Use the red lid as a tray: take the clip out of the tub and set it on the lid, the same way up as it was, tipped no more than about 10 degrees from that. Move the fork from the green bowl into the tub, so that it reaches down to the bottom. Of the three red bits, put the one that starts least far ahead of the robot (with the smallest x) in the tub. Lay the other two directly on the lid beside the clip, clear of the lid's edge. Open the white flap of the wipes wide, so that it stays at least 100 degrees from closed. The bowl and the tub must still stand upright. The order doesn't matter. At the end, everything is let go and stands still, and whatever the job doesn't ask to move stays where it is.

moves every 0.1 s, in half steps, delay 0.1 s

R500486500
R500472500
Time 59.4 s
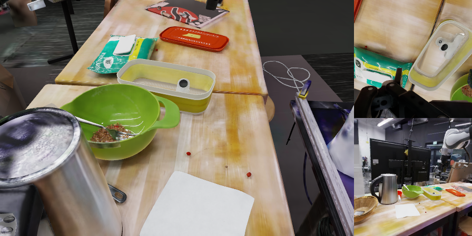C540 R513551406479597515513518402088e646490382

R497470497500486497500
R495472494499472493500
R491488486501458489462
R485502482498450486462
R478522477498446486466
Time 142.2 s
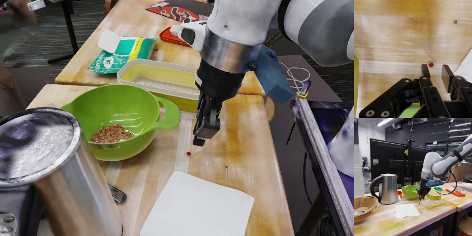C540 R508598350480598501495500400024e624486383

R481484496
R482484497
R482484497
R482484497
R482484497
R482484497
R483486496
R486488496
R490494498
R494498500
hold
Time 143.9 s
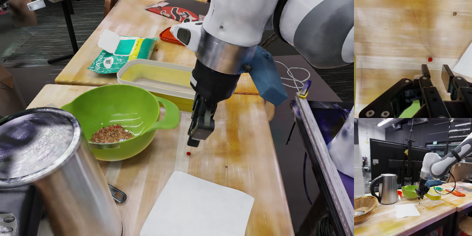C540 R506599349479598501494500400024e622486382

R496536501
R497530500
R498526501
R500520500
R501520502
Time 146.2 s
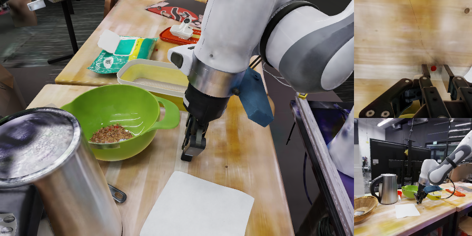C540 R503608349478598501494499400024e613486380

R507504502
R507504502500502497476
R507504502500502497476
R506504500500500497480
R506504495500500497489
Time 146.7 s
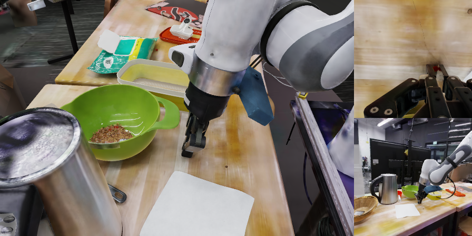C540 R503608350478598501493499400009e614486380

R504504492500500497494
R504504492500500497494
R504504492500500497494
R504504492
R504504492
R504504492
R504504492
R504504492
R504504492
R504504492
R504504492
R504504492
R504504492
R504504492
R504504492
R504504492
R504504492
R504504492
R504504492
R504504492
R509484492
R512466492
R519434495
R523400499
R526368525
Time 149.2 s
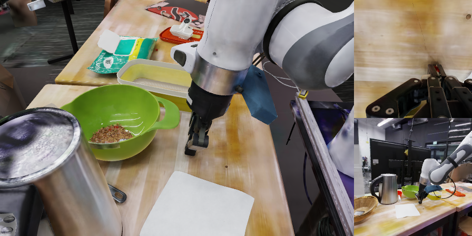C540 R505607350480598502493501400006e617486381

R529348546
R526368567
R522394581494496500494
R517420585494494500494
R512448561493494498494
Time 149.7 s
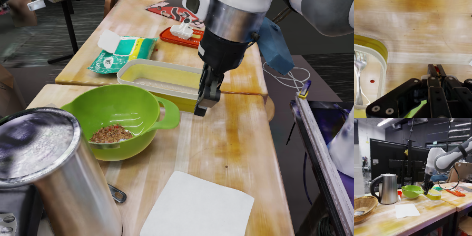C540 R509588362479598505490503400006e633486385

R510464562493494498494
R510474568494494500494
R510476580494494500494
R509474566494494500494
R508474569496494501494
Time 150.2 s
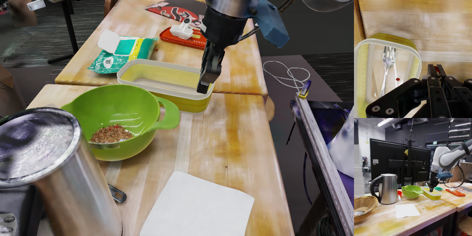C540 R511586376480598504490502401006e638487387

R508476574496492501494
R508478587496492501494
R505478571497492503494
R505478577498494501494
R503480578498494501494
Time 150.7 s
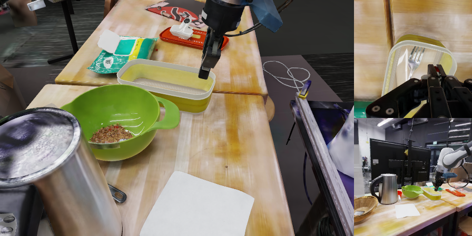C540 R513586389480598502490500401006e641488389

R504480591498492501494
R502480574498492501494
R503480578498492501494
R500480581500494503494
R501480594500494503494
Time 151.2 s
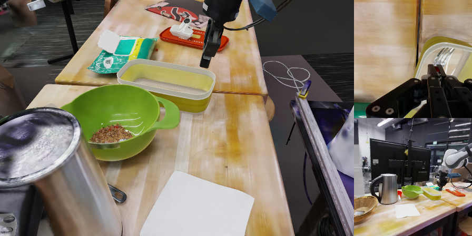C540 R515587402481598502490500400006e641488389

R498478578500494503494
R493478582500494503494
R490476587500492503494
R489478601500492503494
R484478587500494503494
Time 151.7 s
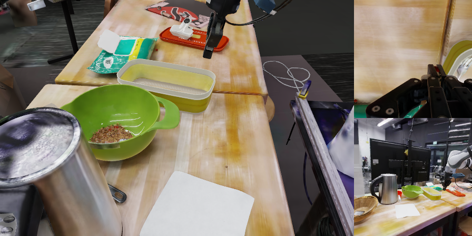C540 R518588417481598501490500400006e642489390

R484480592501494502494
R482482596501494502494
R484484608501494502494
R482484594501494502494
R482484596
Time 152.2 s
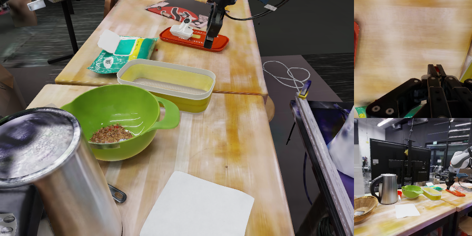C540 R519588431481598501491499400006e639488392

R482484599503494503494
R482484609
R481482592
R479486596
R479488599
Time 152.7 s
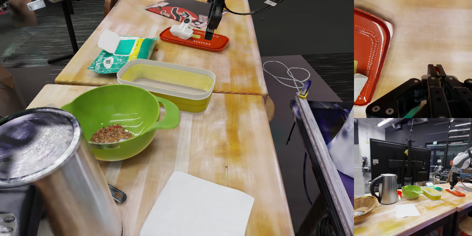C540 R521589446481598502491500400006e635487394

R478490610
R477490593
R476496596
R475504597
R475510607501496504494
